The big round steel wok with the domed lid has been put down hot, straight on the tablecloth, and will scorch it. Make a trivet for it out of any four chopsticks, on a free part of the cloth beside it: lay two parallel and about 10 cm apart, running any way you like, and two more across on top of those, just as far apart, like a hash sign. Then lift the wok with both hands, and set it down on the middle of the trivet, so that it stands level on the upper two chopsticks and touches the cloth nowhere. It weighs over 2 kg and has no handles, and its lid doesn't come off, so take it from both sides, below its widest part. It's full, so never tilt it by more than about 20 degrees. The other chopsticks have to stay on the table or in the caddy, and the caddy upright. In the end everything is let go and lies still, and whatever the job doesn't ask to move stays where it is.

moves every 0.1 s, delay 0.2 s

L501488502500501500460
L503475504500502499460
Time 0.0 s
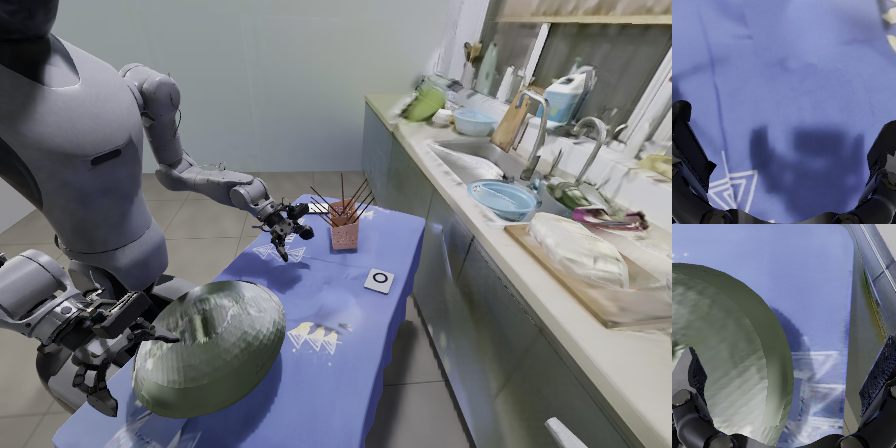C535 R426623312576561477473497404121e310615352 L475652429568562460450500414121e361610488

L507455507501503497460
L509443509501504497460
L514437513501507495460
L518440519501509494472
L525451530503513492487
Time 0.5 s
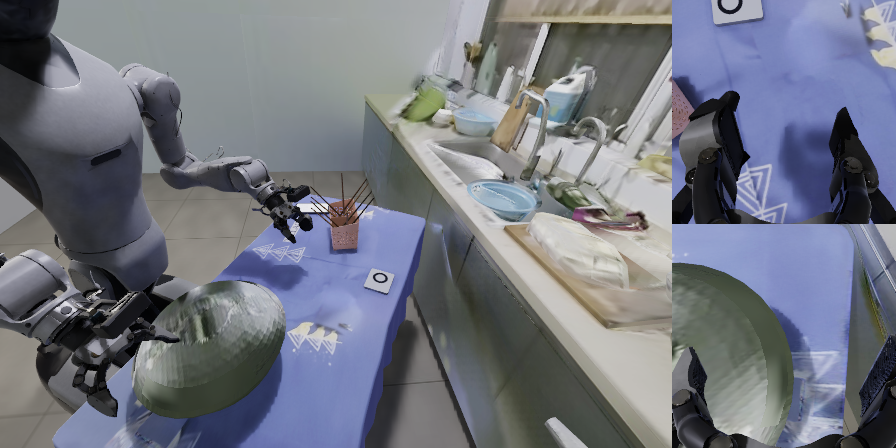C535 R426623312576561477473497404121e310615352 L477632432566561455443502418049e366608493

L532459537504517489500
L538480546505520488500
L540496550504522488500
L538516551504520490500
L537526548505519491500e540469527
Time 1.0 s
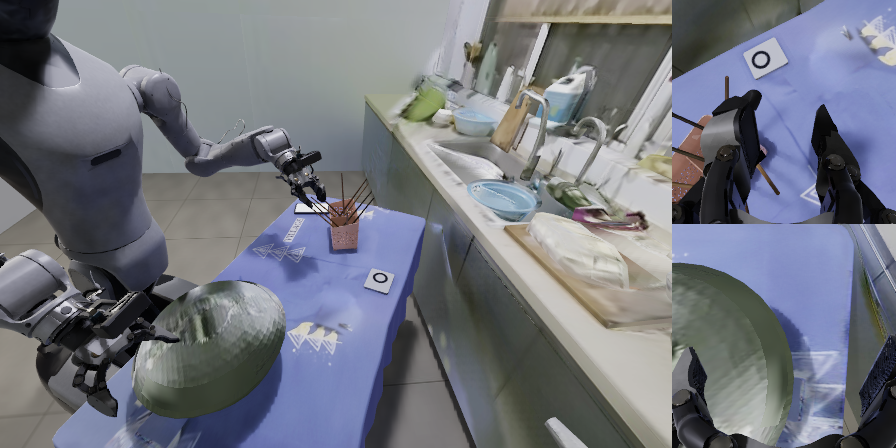C535 R426623312576561477473497404121e310615352 L491617448556552436419519444037e381601507

L527528534503514494500e534470523
L519527526503511496500
L508518513502505499500
L503506504
Le501496503
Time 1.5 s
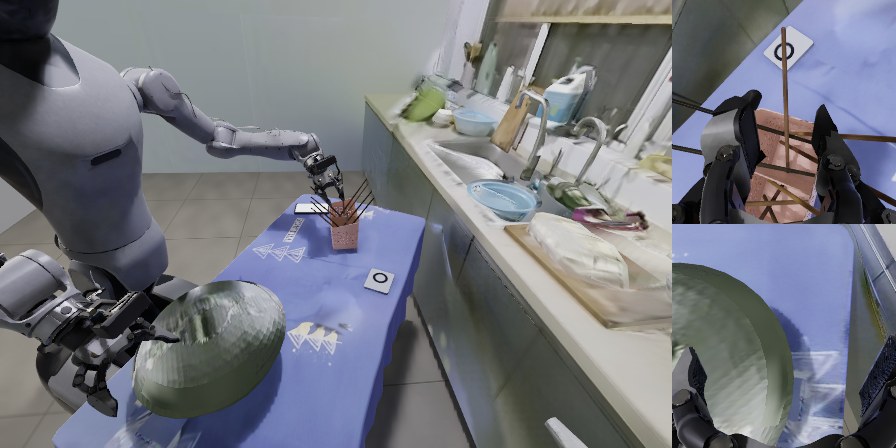C535 R426623312576561477473497404121e310615352 L503628464546550427411530465037e394591517

Le501496504
hold
hold
hold
hold
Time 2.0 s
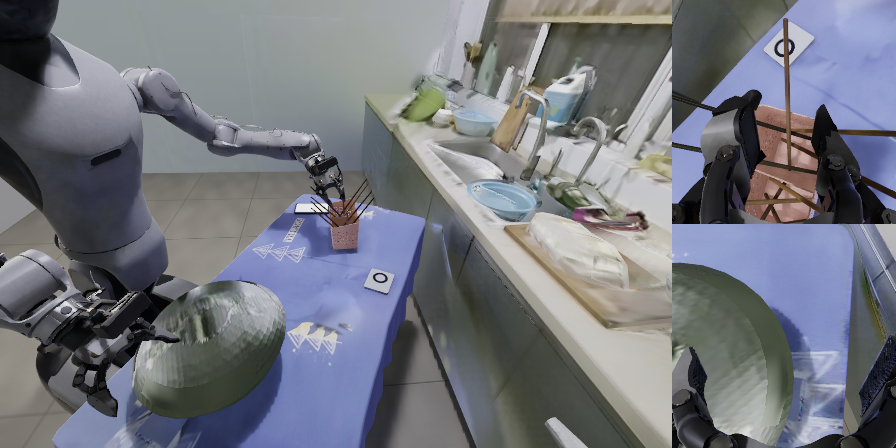C535 R426623312576561477473497404121e310615352 L503627463546550427411531465037e397589517

L504502495500502503500
L509503490499504505500
L514504483499504504500
L514508481500503503500
L512512477e522493489
L512514477e519494489
L509513481
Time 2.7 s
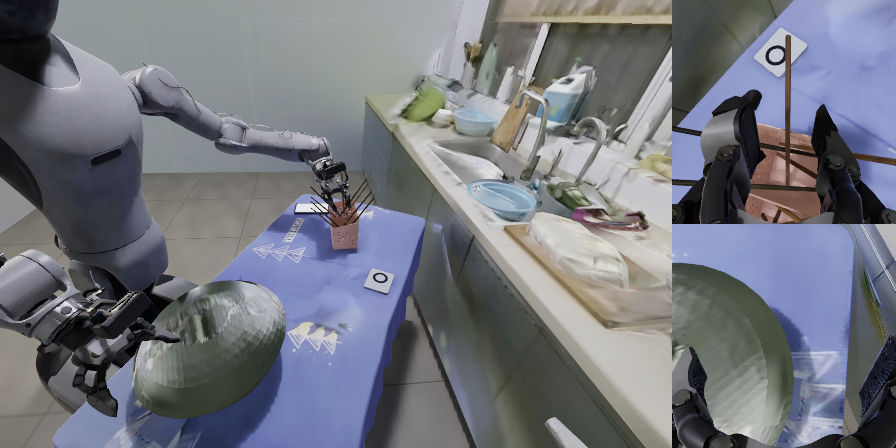C535 R426623312576561477473497404121e310615352 L508631455540551424408524469037e406586513

L508510484
L504504490499500500464
L501501496499500500464e506490505
L501499499500500500476e505487509
hold
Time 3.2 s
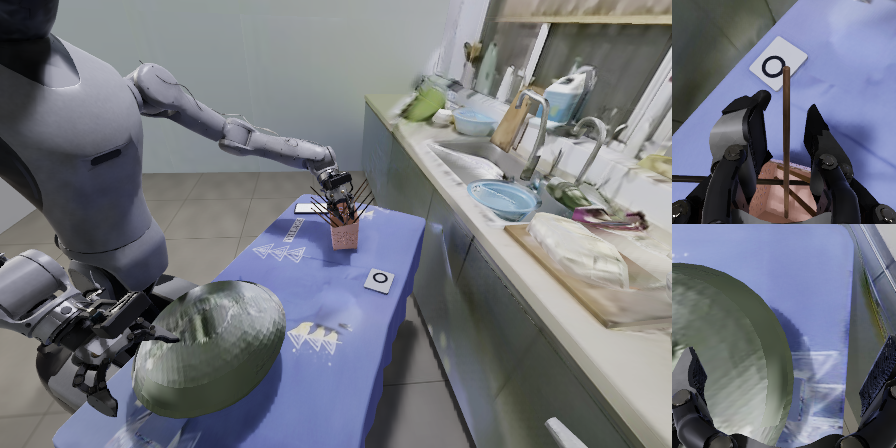C535 R426623312576561477473497404121e310615352 L511635449540550423408524468005e411585510

L500491496
L500482492
L500484493e502491507
L500493497e502492505
hold
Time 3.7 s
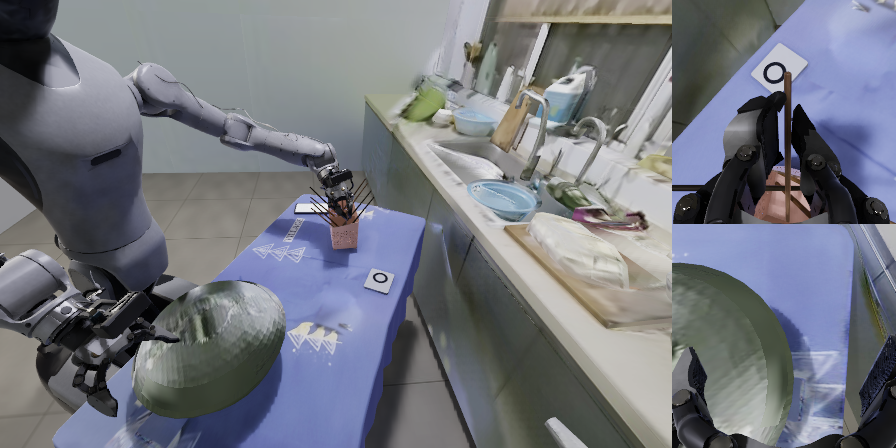C535 R426623312576561477473497404121e310615352 L511630447539551423408524469004e412582513

hold
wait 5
L500491495
L499481491
L500464485
L501455481e505484509
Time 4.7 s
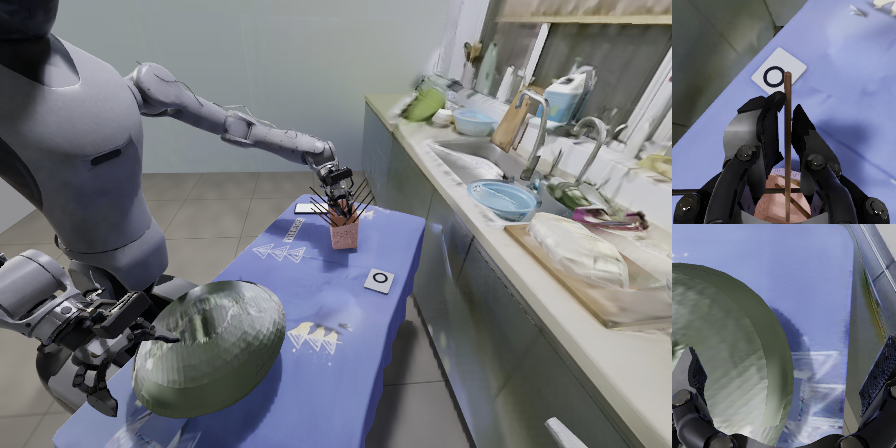C535 R426623312576561477473497404121e310615352 L511627445538552424408523469004e412579514

L501449478e508481508
L500451479
L495464472502500503497
L492475466504499506497
L481501458507499513497
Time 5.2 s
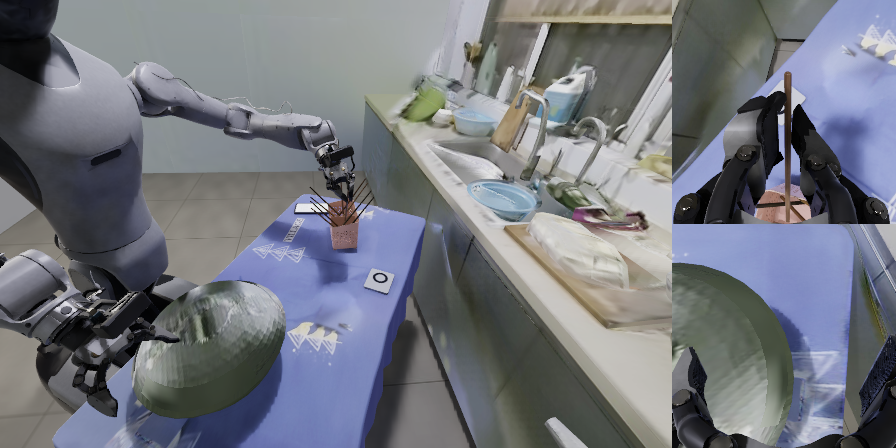C535 R426623312576561477473497404121e310615352 L510606435538554425408522469004e416574515

L473521453509498519497
L465536454511498521497
L464538458511498520497
L462542465510498520497
L462545468510497520497
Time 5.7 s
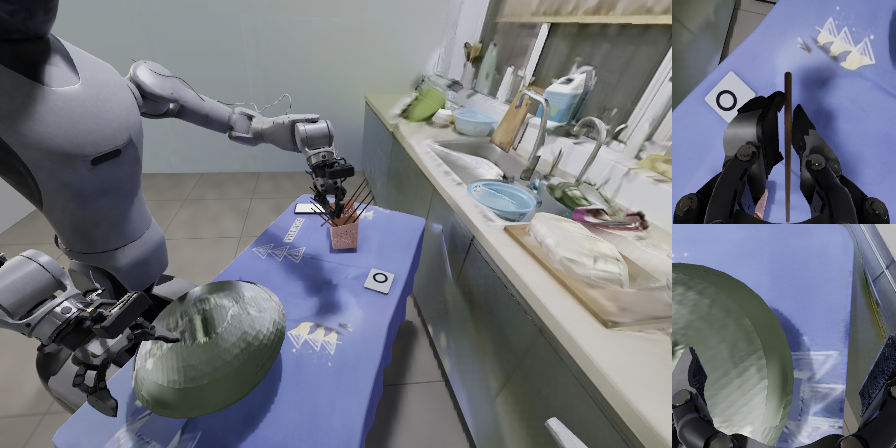C535 R426623312576561477473497404121e310615352 L497617414521575438406498465004e422577503

L461548474510497520497
L460549477510498519497
L460551483510497519497
L459552485509497518497
L459553489509497517497
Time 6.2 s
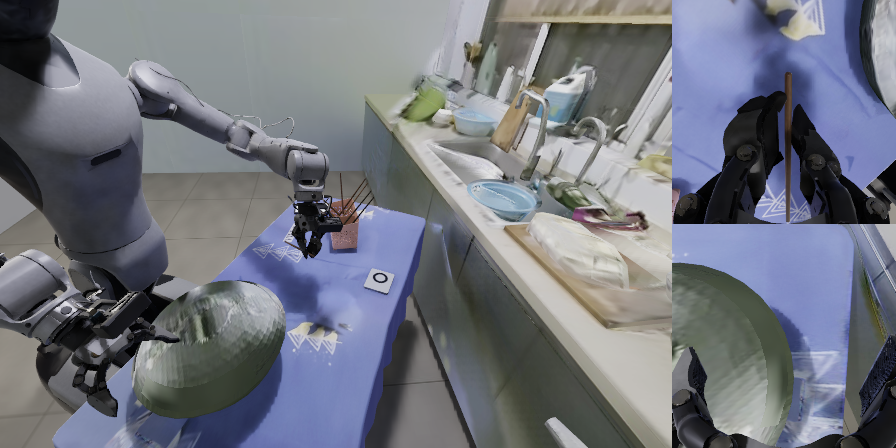C535 R426623312576561477473497404121e310615352 L477641402495588453414473458004e424583487

L457555492509497517497e497509475
L462553496508498515497e497507477
L469551500507498511497
L482541500504499506497
L491534500502500503497
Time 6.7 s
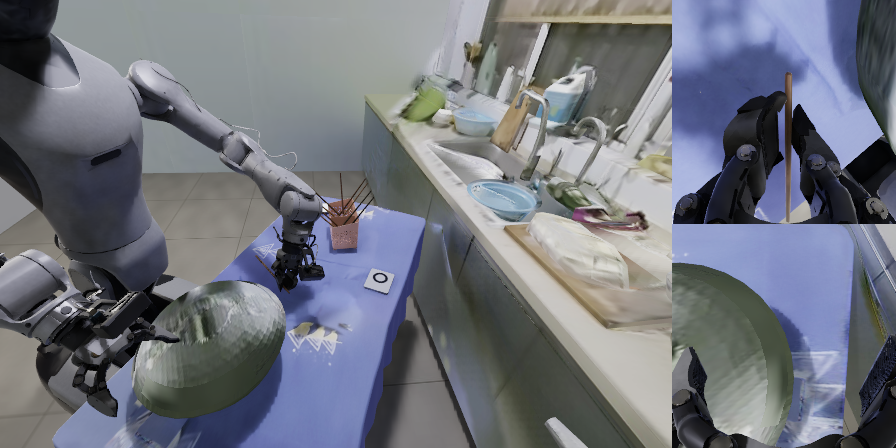C535 R426623312576561477473497404121e310615352 L458667398473590465425458449004e423588475

L498521501
L500512500
L501505500
L501502500
hold
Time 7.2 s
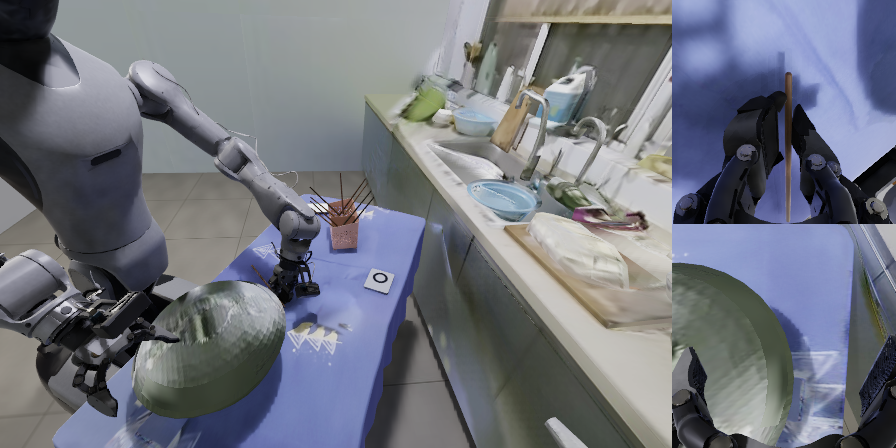C535 R426623312576561477473497404121e310615352 L456677399471589466426456449004e421590469

hold
hold
hold
L500500500500500500519
L500499500500500500519
L500494500500500500515
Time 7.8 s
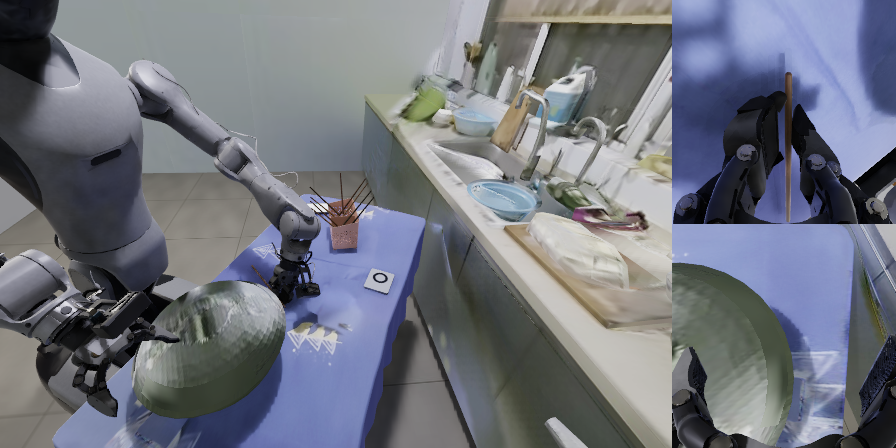C535 R426623312576561477473497404121e310615352 L456677399471590466426457448007e421590470

L500488500
L505474506499497498515
L510463512499494496515
L520456524499489491510
L525453531498486488500e498486560
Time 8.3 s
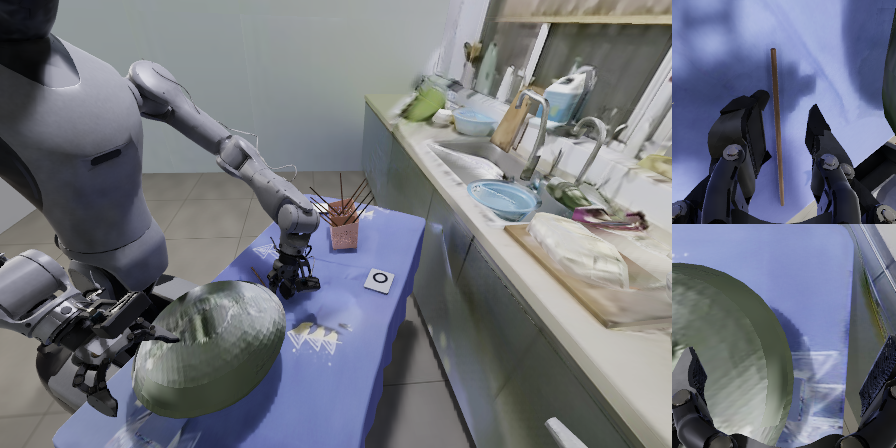C535 R426623312576561477473497404121e310615352 L458668400475590465427459446034e421588478

L530455538498484485500e495482561
L531458541499484484500
L531461542498483484500
L533462543498482484500
L534466545498481484500
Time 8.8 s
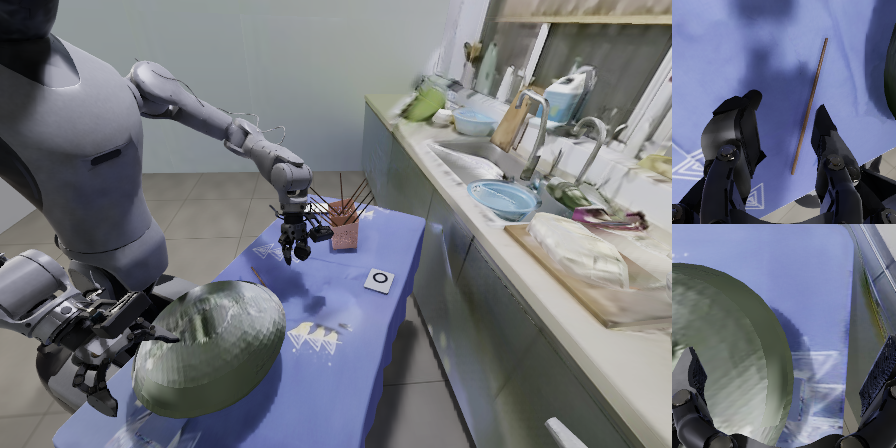C535 R426623312576561477473497404121e310615352 L473645418509591460438474426036e418581504

L535468546498481483500
L536472549499480483500
L536475549499479482500
L537482550498478482500e478499518
L537487551498478482500e478506512
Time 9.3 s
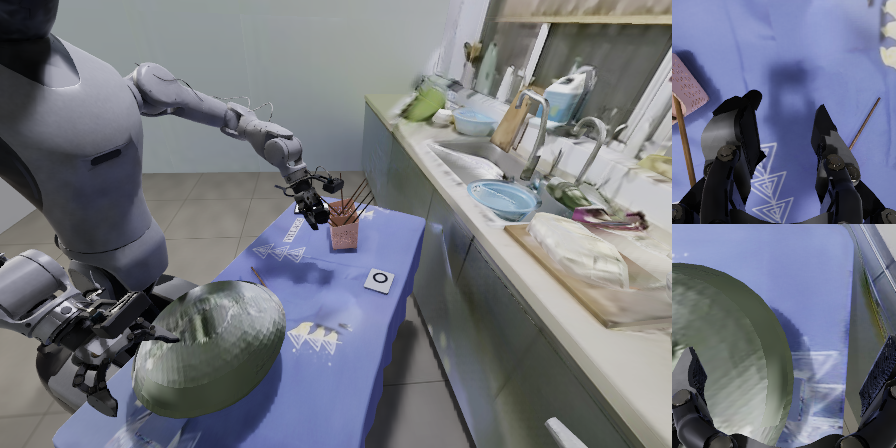C535 R426623312576561477473497404121e310615352 L493629441551580468462487408036e409575520

L537495552498477482500
L537500552498477482500
L529506542498482486500
L521508532499487490500
L510506517499493495500
